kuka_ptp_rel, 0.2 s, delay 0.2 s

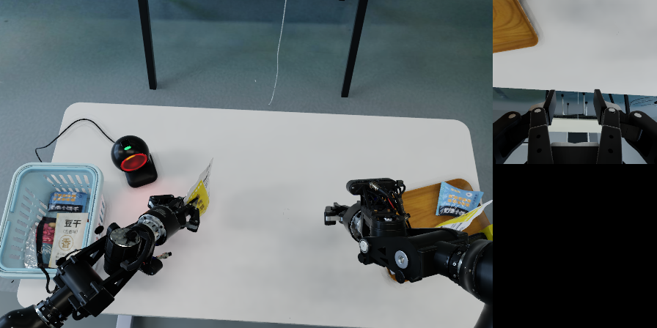R joints 120 -21 -52 102 -17 -2 -22, 439 -167 206, 54 7 -84, -14 99 0, 49. L joints -26 38 -49 -102 -72 36 -19, 446 192 153, 67 -34 -66, 43 90 -4, 16. Camera 74 32 1167, 43 3 -90, 8 -100 0

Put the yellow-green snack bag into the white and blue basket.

R: GRIP(49.9)
L: PTP_REL {A1 -0.43, A2 3.42, A3 0.28, A4 3.28, A5 1.54, A6 -1.11, A7 6.77}
L: GRIP(13.0)
